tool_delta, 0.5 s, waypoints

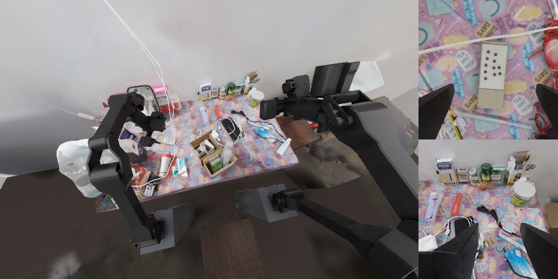R 243 342 320, -18 63 76, 97 0 23, 41. L -261 552 293, 27 96 -3, -15 1 -99, 86. Camera 631, -1 90 44, 100 1 0

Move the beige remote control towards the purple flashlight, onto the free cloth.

R500500500500500500501 L498499515495504510500
